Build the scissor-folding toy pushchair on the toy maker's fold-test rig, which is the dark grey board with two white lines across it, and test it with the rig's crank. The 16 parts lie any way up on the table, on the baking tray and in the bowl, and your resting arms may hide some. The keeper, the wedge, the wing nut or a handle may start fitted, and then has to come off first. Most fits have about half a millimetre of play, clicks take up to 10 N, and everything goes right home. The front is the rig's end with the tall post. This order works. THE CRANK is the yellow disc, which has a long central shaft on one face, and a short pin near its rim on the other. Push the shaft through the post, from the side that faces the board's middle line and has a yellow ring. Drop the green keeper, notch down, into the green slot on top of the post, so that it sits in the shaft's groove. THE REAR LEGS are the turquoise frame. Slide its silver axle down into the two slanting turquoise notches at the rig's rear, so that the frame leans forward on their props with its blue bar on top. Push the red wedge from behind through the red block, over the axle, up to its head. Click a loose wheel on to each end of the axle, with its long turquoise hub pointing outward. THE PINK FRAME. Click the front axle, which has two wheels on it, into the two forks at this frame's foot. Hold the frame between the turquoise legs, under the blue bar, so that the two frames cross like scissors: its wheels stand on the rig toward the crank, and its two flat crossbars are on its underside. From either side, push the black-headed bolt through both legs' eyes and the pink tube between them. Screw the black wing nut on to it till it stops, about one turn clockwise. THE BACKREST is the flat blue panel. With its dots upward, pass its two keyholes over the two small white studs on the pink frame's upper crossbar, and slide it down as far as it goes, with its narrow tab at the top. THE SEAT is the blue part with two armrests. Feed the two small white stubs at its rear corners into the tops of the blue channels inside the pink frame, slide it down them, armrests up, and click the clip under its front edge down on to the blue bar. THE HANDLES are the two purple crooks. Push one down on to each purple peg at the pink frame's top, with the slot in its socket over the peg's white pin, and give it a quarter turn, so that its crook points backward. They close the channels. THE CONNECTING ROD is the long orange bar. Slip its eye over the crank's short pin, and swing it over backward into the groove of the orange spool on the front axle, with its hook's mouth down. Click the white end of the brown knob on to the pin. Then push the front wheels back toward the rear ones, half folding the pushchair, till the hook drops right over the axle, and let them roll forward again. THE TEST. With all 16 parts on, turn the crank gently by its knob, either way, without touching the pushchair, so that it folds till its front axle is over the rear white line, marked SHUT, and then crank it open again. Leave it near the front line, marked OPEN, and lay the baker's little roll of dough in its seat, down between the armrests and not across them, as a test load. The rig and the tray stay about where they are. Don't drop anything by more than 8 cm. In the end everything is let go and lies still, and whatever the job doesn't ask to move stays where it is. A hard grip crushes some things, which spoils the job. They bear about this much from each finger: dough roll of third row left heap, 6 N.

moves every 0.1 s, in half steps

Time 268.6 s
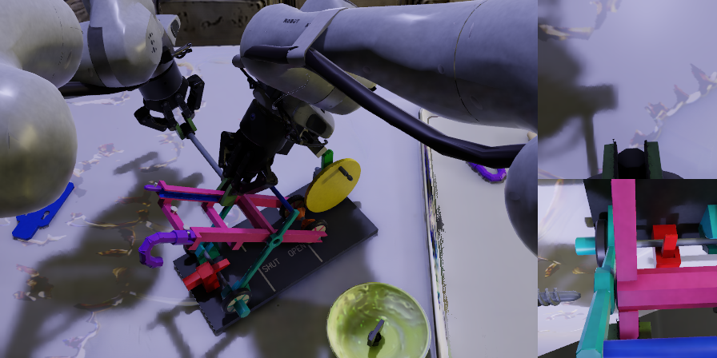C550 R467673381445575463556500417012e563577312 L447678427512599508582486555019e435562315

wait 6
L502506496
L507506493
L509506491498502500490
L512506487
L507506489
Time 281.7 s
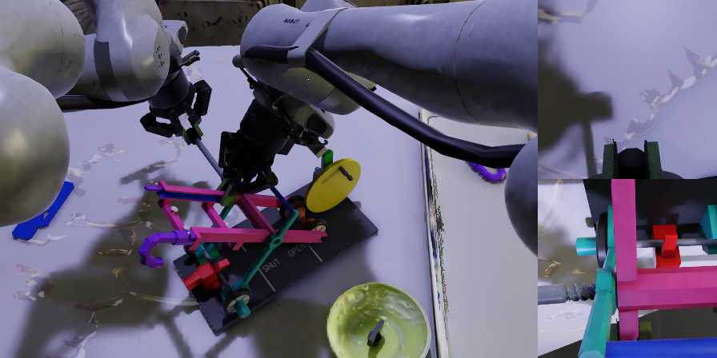C550 R468673381445575463556500417012e563577312 L451677423512599512583484553019e436559310

L492514503490500501490
L494514503490500499490
L494514503490500499490
L494512503490500499490
L494512503492500499490
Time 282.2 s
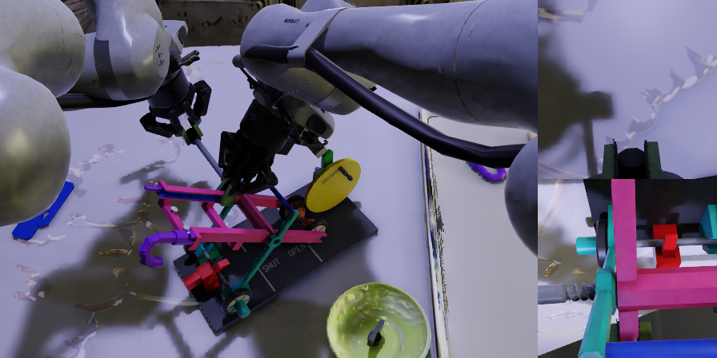C550 R467673381445575463556500417012e563577312 L450678423512599511583484553019e436559311

L494512503492500499490
L494512503492500499490
L496508504
L496506504
L497502506
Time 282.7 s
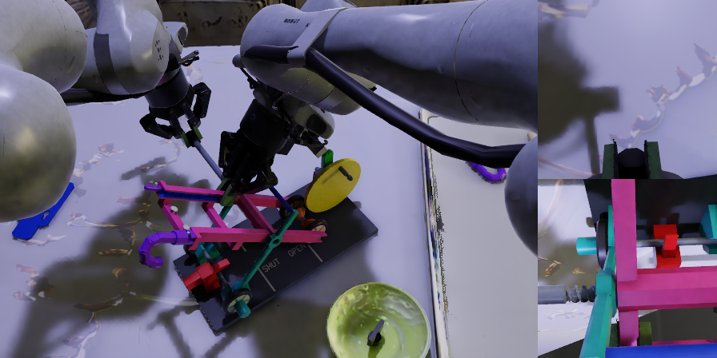C550 R467673381445575463556500417012e563577312 L450679423512599506583487554019e436561313

L497500506
L497498506
L497496506
L499496506
L500496504
L500496504
L500498504
L500498504
L502498504
L502498504
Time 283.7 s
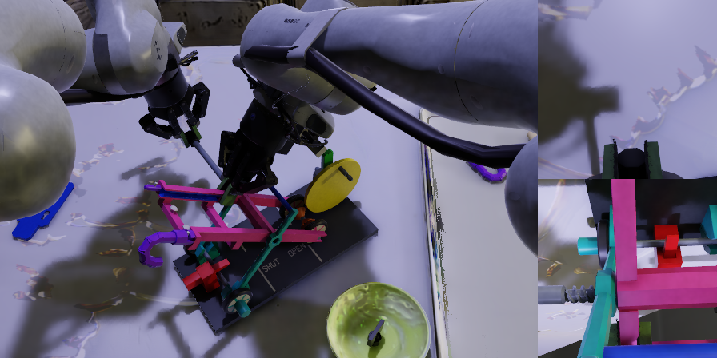C550 R467673381445575463556500417012e563577312 L450679423512599507583486554019e435561313

hold
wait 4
L502498500
L504498502
L504498502
L504498502
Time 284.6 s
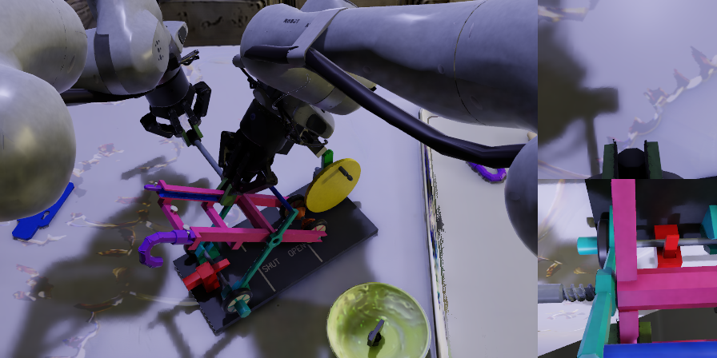C550 R467673381445575463556500417012e563577312 L450679424512599507583486554019e436561313

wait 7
L503502494
L505502491
L510502485
L510502481
L511502477
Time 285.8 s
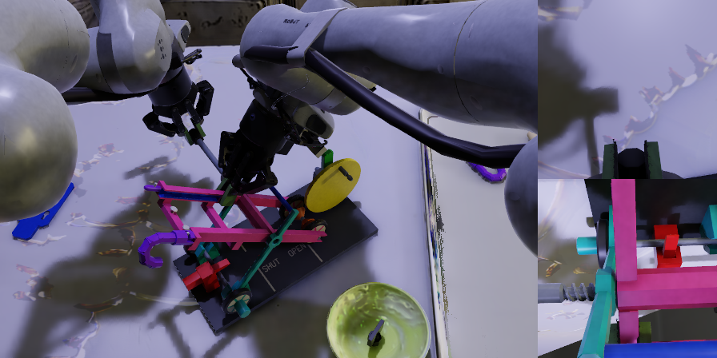C550 R467673381445575463556500417012e563577312 L451679424512599507584486553019e436561313

L511502473
L512502469
L512500465
L500500500500500500490
hold
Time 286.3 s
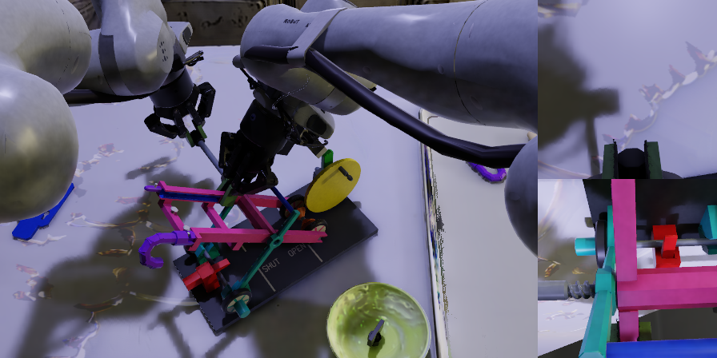C550 R468673381445575463556500417012e563577312 L452679423512599507584486553019e436561313

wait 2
L498498500
L498496500
L496496500
L496496498
L496498496
L499498494
L499500492
L499500490
L501500488
L504500486
L504500482
L506500481
L509500475
L511500471
L514500465
L517500462
L517500462
L500500500
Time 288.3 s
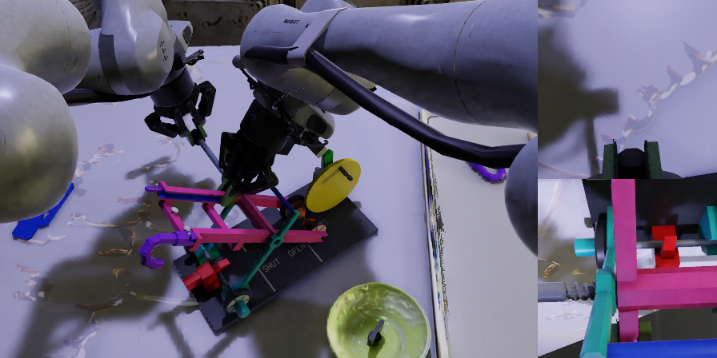C550 R468673381445575463556500417012e563577312 L452679424512599508584485553019e436561313

hold
hold
hold
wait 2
L498502496
L496502496
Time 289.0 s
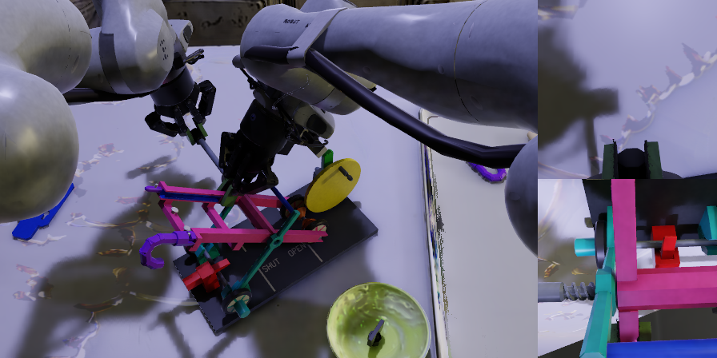C550 R468673381445575463556500417012e563577312 L452679424512599508584485553019e436561313

L495502493
L493502493
L491502491
L491502491
L491502489
L491502489
L491502489
L491502489
L491502489
L491502489
L491502489
L493500489
L497498492
L499498492
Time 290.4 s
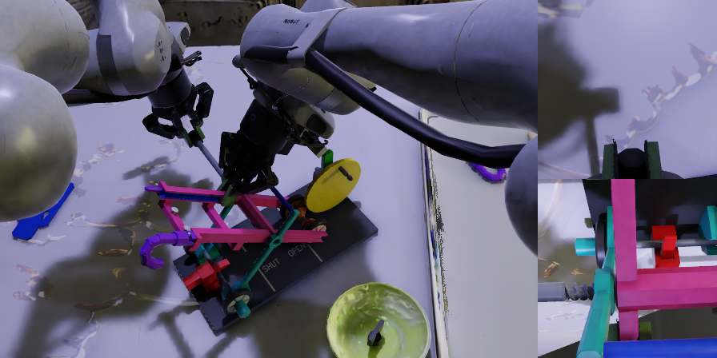C550 R468673381445575463556500417012e563577312 L451679423512599507584486553019e436561313

L499496492
L499496492
L501498492
L501498494
L503502494
L503502494
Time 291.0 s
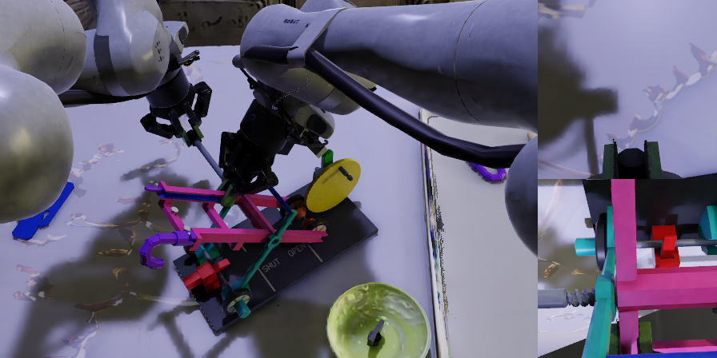C550 R468673381445575463556500417012e563577312 L450679423512599508584486553019e436560312

L505504495
L504504496
L504504496
L504504496
L504504496500500500490
L504502496
L504502498500500502490
L506502499
L506500499500498502490
L506500499
L506500499502498504490
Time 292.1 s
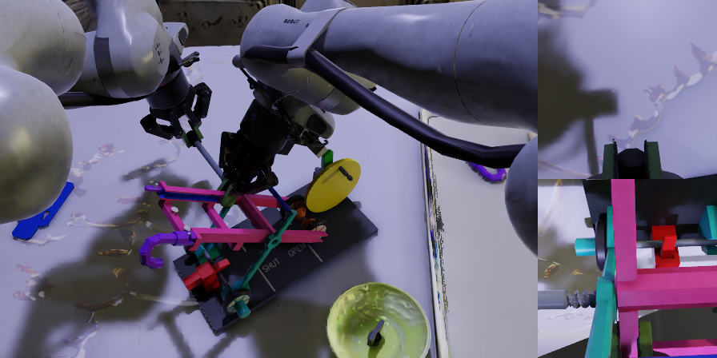C550 R468673381445575463556500417012e563577312 L450679423512599508584485553019e436560312

L508500499
L508500497
L508500497
L506500497
L500496504
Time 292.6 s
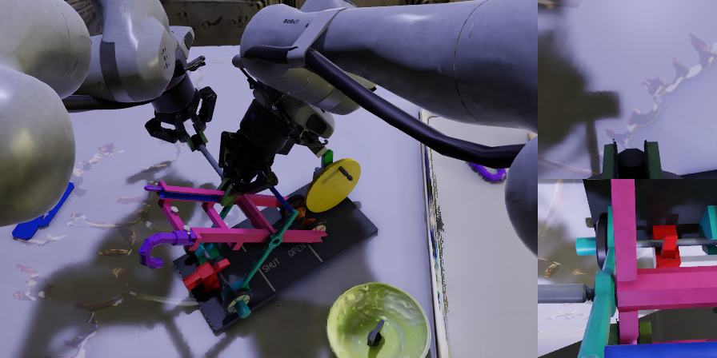C550 R468673381445575463556500417012e563577312 L452680421512599508584486552019e436559311

L493492507
L493494507
L493494509
L495494509
L495494509
L495494509
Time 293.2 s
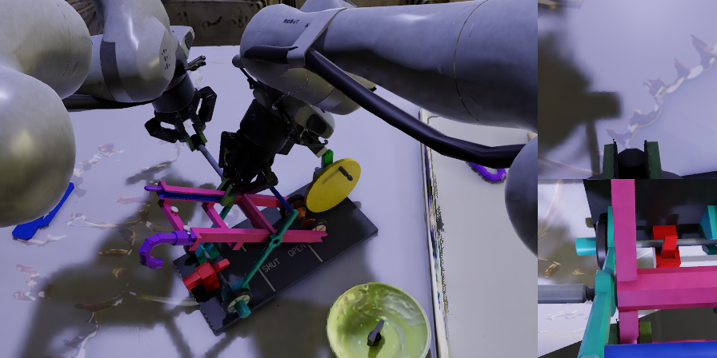C550 R468673381445575463556500417012e563577312 L452679421511599508584487553019e437559311

L495496509
L497496510
L499496508
L501498508
L501498508
L501500506
L501500506
L501500506
L502500504
L502500504
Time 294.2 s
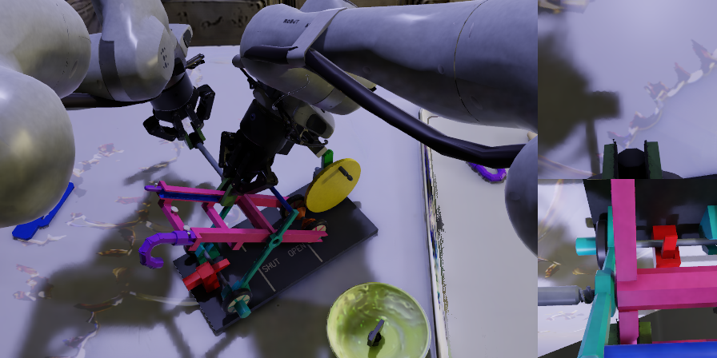C550 R468673381445575463556500417012e563577312 L451679422510599509583487554019e437559311

L502500504
L502500504
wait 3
L502504502
L504504500
L504504500
L504504498
L504504498
L504504496
L505504495
L505504493
L507504491
L507504489
L508504487
L510504483
L511504479
L513504477
L513504473
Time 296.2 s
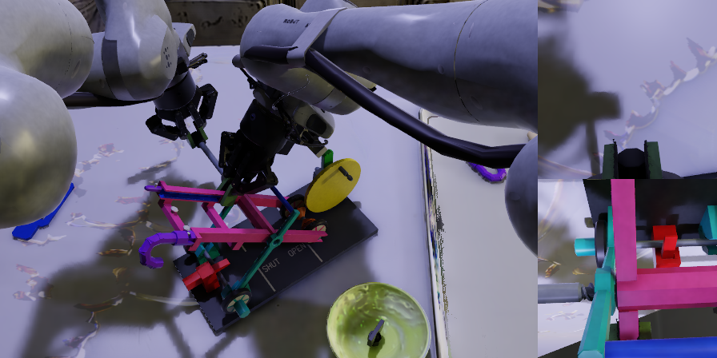C550 R468673381445575463556500417012e563577312 L453679422510599509584487553019e437559311

L516504470
L516504466
L519504462
L521504458
L524502452
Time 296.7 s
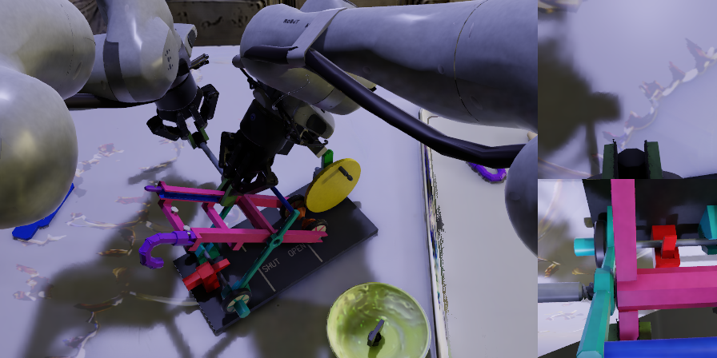C550 R468673381445575463556500417012e563577312 L453679422510599510584486553019e437559311

L524502452
L500500500500500500490
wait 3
L498500500500498500490
R502500502 L496500500
R502498502 L496500498
R502498502 L495500495
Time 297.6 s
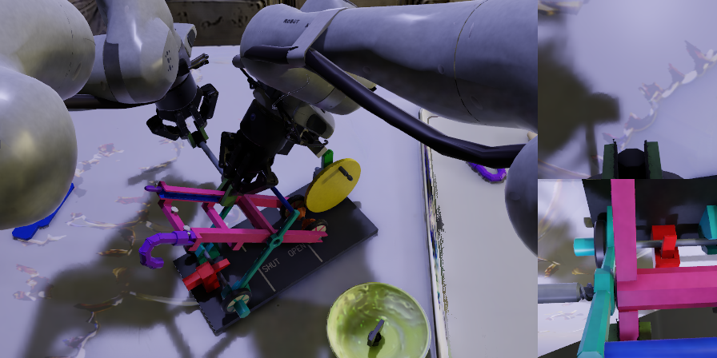C550 R468673381445575463556500417012e563577312 L453678422509599511584486553019e437559310

L497500494
L497500494
L499500492
L499500492
L499500490
L499500490
L499500488
L501500488
L502500486
L502500486
L502500486
L502500486
L502500486
L502500486
L502500486
L501498488
L501498490
L501498490
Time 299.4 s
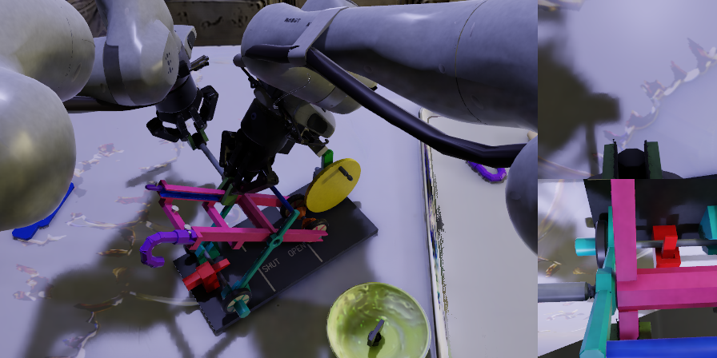C550 R468673381445575463556500417012e564577312 L453679421509599511583486554019e437558310

L501498494
hold
L495498505
L495498505
L495500505
L495500505
L496500504
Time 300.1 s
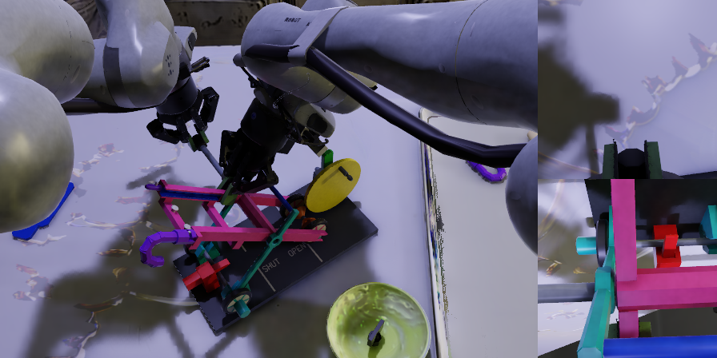C550 R468672381445575463556500417012e564577312 L453679420509599511583486554019e437558309

L498500504
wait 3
L500500500
L500500498
L503500494
L505500493
L507500489
L510500487
L510500483
L512500481
L515500478
L515502476
L517502474
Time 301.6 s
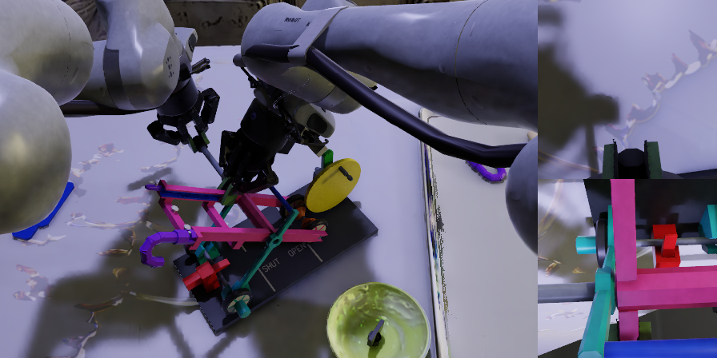C550 R468672381445575463556500417012e564577312 L454678419509599511583486553019e437557308

L517502472
L518502470
L520502468
L515502472
L517502472
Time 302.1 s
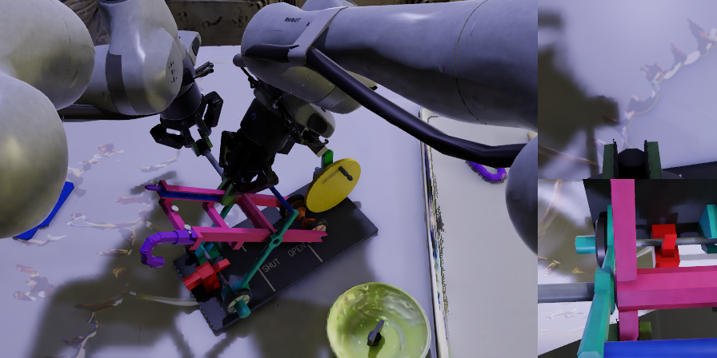C550 R468672381445575462556500417012e564577312 L455678417509599512584486553019e438556307

L518502470
L515502474
L515500472
L515500472
L513500475
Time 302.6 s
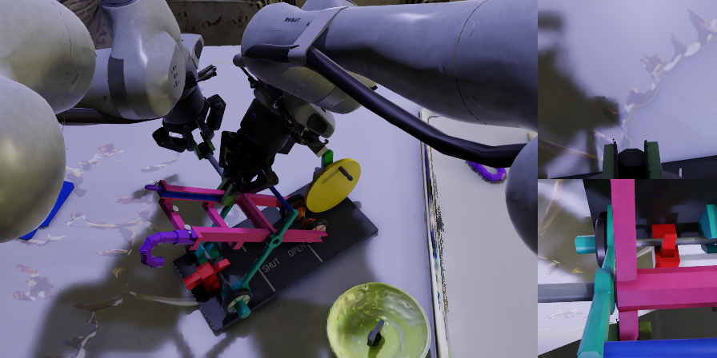C550 R468672381445575462556500417012e564577312 L457678415510599511584486553019e438555306

L513500477
L510500481
L508500483
L508500485
L508500485
L508500487
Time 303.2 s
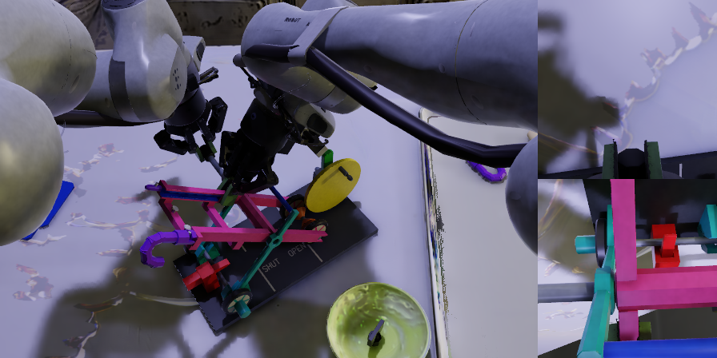C550 R468672381445575462556500417012e564577312 L458679413510599511584486553019e438555305

L505500491
L502500496
hold
hold
L498500504
L498500504
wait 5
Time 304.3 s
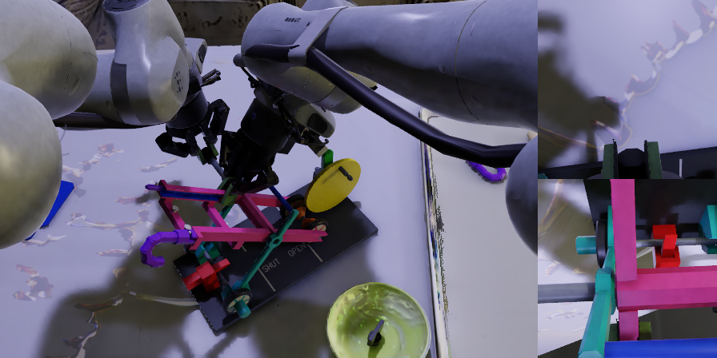C550 R468673381445575463556500417012e564577312 L458678412509599511583486554019e438554304

R500500500500500500514
R500500500500500500513
R500500500500500500513
hold
hold
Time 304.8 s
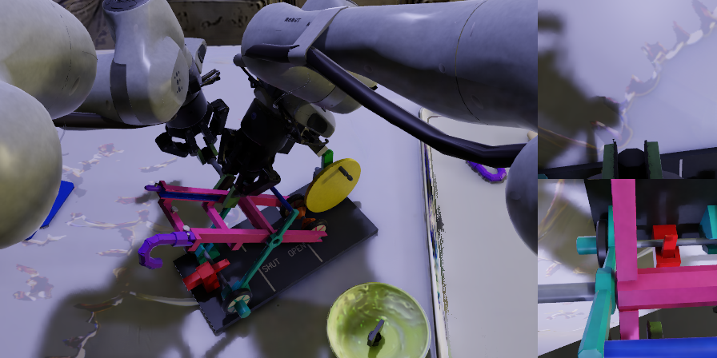C550 R468672381445575463556500417025e564576312 L458678412509599511583486554019e438554304

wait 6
R513482508
R526464517
R554438516
R577418509
R586398488494512499500
R584386468490524499500
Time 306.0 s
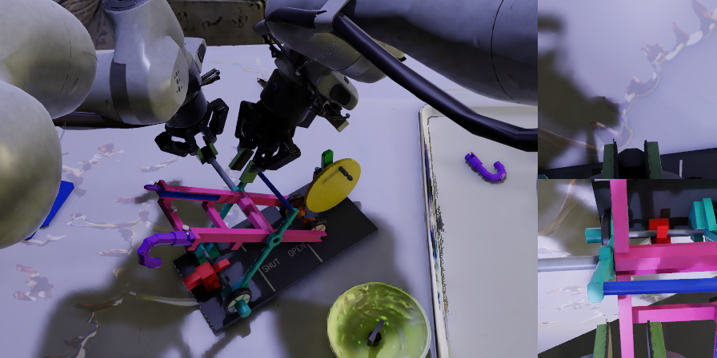C550 R477660386444575465553500415025e568571308 L458678412509599511583486554019e438554304

R570402440484548498500
R560420416480564498500
R556454404478578495500
R560482400479584493500
R564508401477586491500
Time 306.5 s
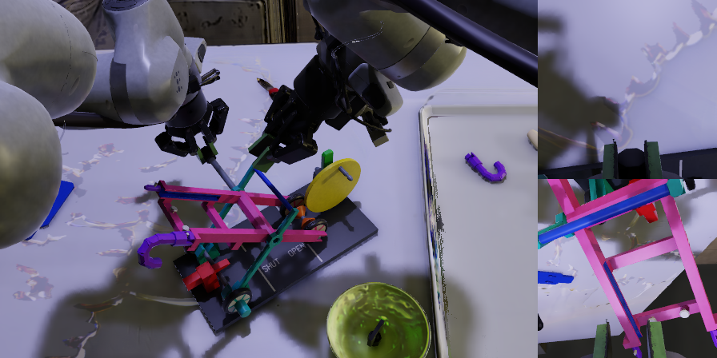C550 R485647377432572482514488402025e574553289 L458678412509599511583486554019e438554304

R568524403477588491500
R567538407477588493500
R563548411479588493500
R559570412479586493500
R556586414479584493500
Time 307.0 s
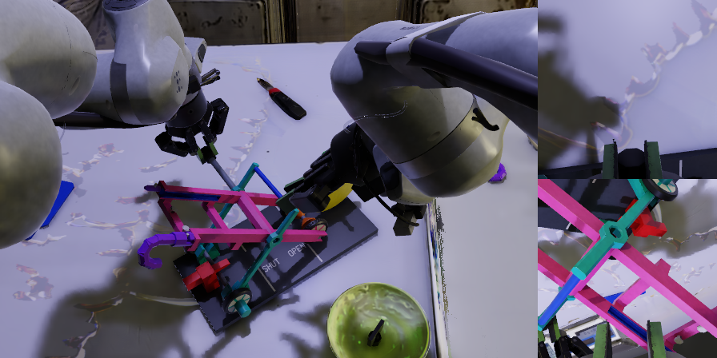C550 R495655364432573510459474412025e574543268 L458678412509599511583486553019e438554304

R545590427483568494500
R535588442487552494500
R520556464492530497500
R510528483496514500500
R500510496
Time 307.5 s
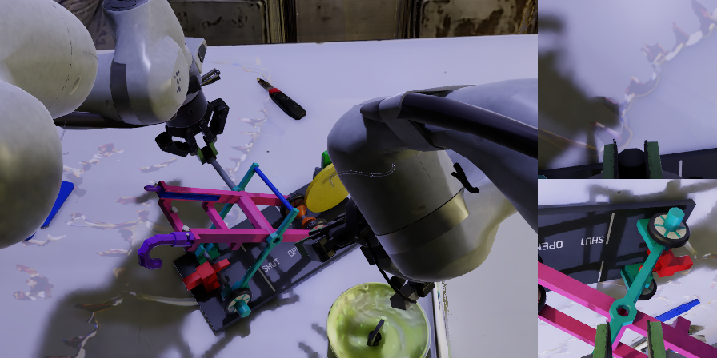C550 R501667356439576522437470429025e572542263 L458678412509599511583486553019e438554304

R498504500
R498504500
R498504500
R498504500
R496504500
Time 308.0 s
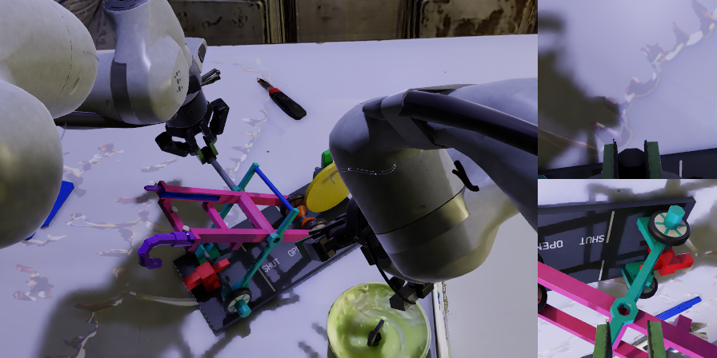C550 R501667356439576523436469430025e572542263 L458679412509599511583486554019e438554304

R496504500
R496504500
R498504500
hold
hold
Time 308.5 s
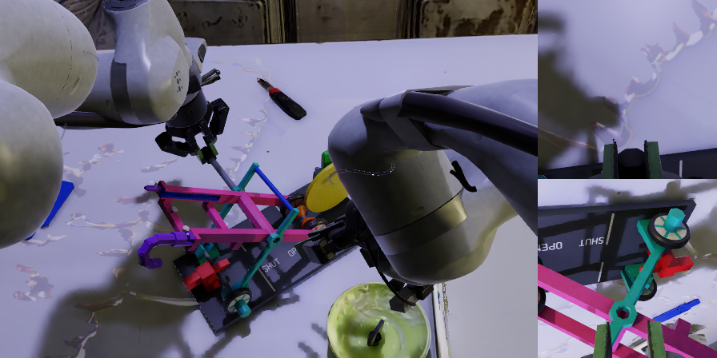C550 R501668355439576522436470429025e572543263 L458679412509599511583486554019e438554304

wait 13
L500500496
L503502492498498500490
L506502487
L508502483
L510502481
L513502475
L516502470
L518502468
L521502462
L523500458
L500500500500500500490
L500500500
hold
hold
hold
L500500496
L501500492500496498490
L503500490
L506500487
L508500481
L511500477
L511500477
L515500472
L518500466
L518500464
L523500460
L525500455
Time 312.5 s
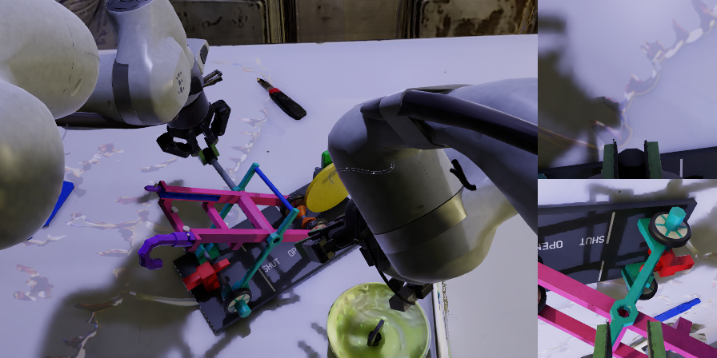C550 R501668356439576523436470429025e572543264 L459679412509599511584487553019e439554304

L525500455
L528500449
L530500447
L528500449
L530500447
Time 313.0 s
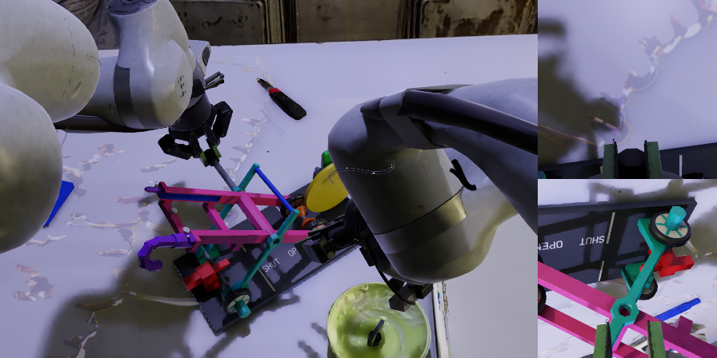C550 R501668356439576523436470429025e572543264 L460679411509599512584486552019e439553303

L531500445498494498490
L531502441496494498490
L533502441496494498490
L533502441496494498490
L533500443498494498490
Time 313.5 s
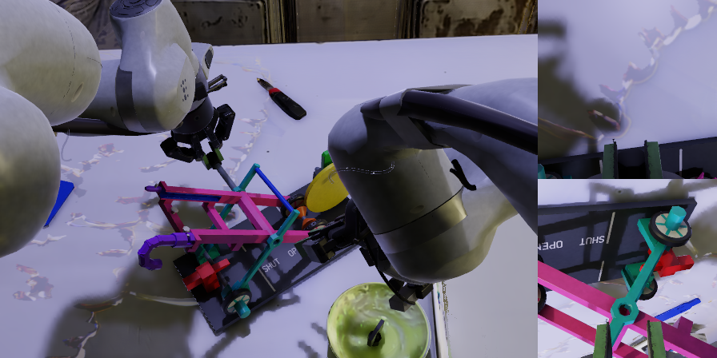C550 R501668356439576523436470429025e572543264 L461679409509599511584486552019e439553302

L531500445
L530500447
L528500449
L528500451
L525500455
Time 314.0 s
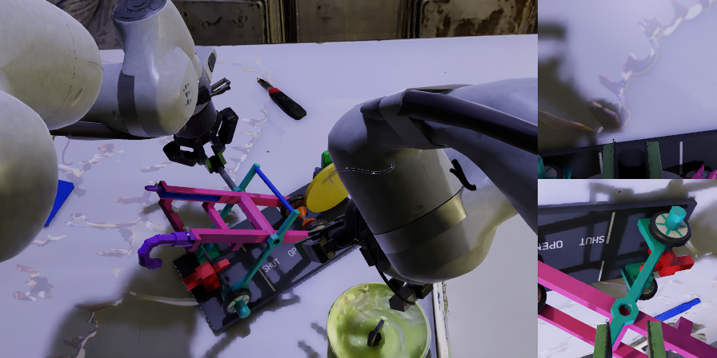C550 R501668356439576523436470429025e572543264 L462679407509599511584486553019e439552301

L523500456
L523500458
L523500458
L521500460
L516500470
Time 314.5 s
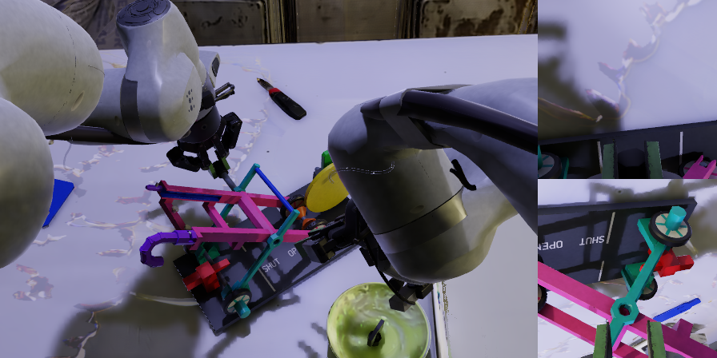C550 R501668356439576523436470429025e572543264 L464679403509599511583486554019e440551299

L510498481
L503498490
hold
hold
L498498504
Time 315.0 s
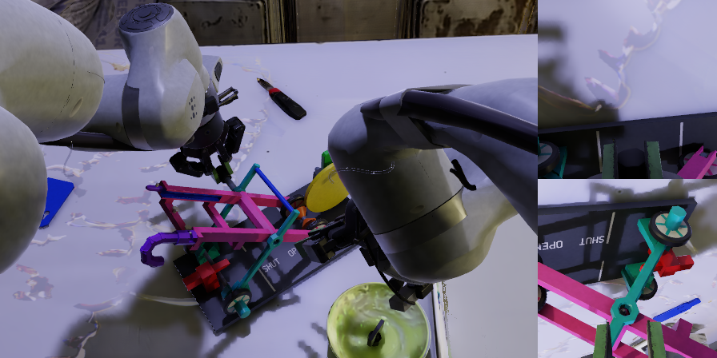C550 R501668356439576523436470429025e572543264 L465679401510599511582486555019e440550297

L498498504
L498498504
L498498504
L498498504
L498498504
L498498504
L498500504
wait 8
L500498500
L502498498498502500490
L504498496
L504498496
L507498495
L507498493
L507498493
L507498491
L509498489
L509498489
L510498487
L512498485
L512498485
L512498483
L514498482
L514498482
L514498480
L517498478
L515498478
L515498478
L514498480
L514498482
L514498482
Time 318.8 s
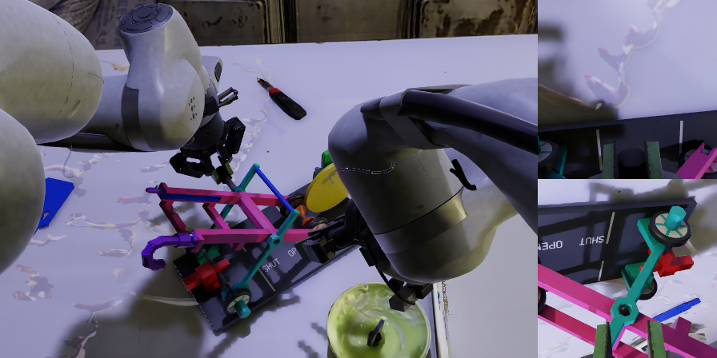C550 R501668356439576523436470429025e572543264 L466679400510599511583486555019e440550297

L512498483
L510498487
L507500489
L505502493
L503504494
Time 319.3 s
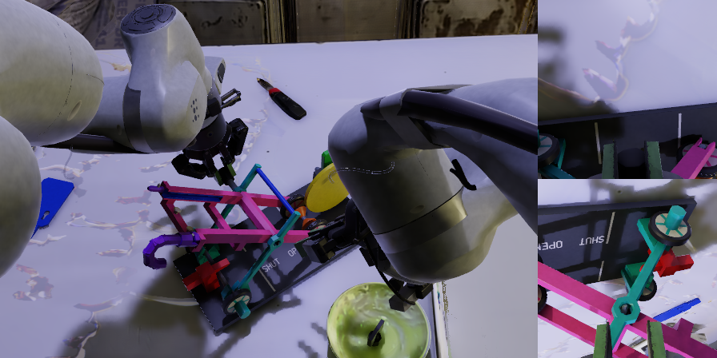C550 R501668356439576523436470429025e572543264 L467678399510599511583486554019e440549296

L501504494
L501504494
L500504496498502500490
L500506496
L500506498496504500490
L500506498496504500490
L502506498496506498490
L502506498494506497490
L502506498494506497490
L502506498494506497490
L502506498496506500490
L500506498496504500490
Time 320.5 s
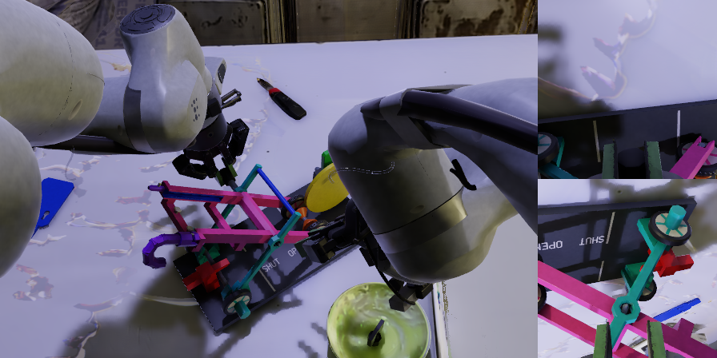C550 R501668356439576523436470429025e572543264 L467678399511599511583485553019e440549296

L500506498
L500506496
L500506496
L503506494
L503506494
L503506494
L503506494
L503506494
L503506494
L503506494
L503506494
L503506494
L500506498
L498506500496504500490
L498506502496504500490
L498506504494506499490
L495506505494506499490
L495506505494506499490
L495506507494506499490
L495506507496506500490
L495506511498506500490
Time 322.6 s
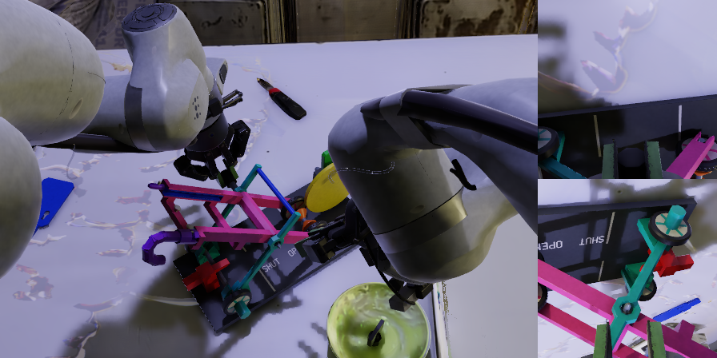C550 R501668356439576523436470429025e572543264 L468678398511599509584486553019e440549296

L493506511
L493506511
L493504509
L493504509
L495504507
L495504505
L496504504
L495504505
L495504505
L495504505
L493504507
L493504507
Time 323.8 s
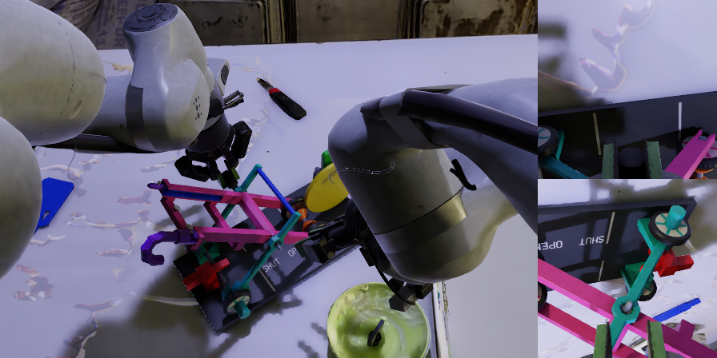C550 R501668356439576523436470429025e572543264 L469678397511599508584486552019e440549296

L493504507
L493504507
L495504507
L495504507
L495504507
